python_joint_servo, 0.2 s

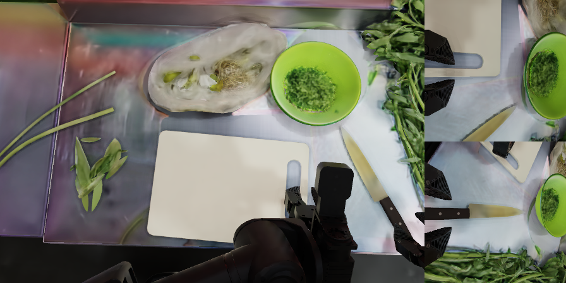R joints 53 -43 -10 -130 -28 29 7, 260 -287 52, 58 29 -76, 46 -89 0, 42. L joints -15 8 -67 -98 68 24 80, 314 -105 33, 55 -4 -84, -6 -100 0, 23. Camera 172 71 890, 27 1 -96, 3 -100 0
right.servo_j([0.923, -0.747, -0.176, -2.270, -0.488, 0.509, 0.116])
right.gripper.move(0.042)
left.servo_j([-0.262, 0.137, -1.164, -1.714, 1.187, 0.425, 1.393])
left.gripper.move(0.023)

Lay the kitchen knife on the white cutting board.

right.gripper.move(0.041)
left.servo_j([-0.262, 0.198, -1.143, -1.860, 1.253, 0.483, 1.464])
left.gripper.move(0.025)
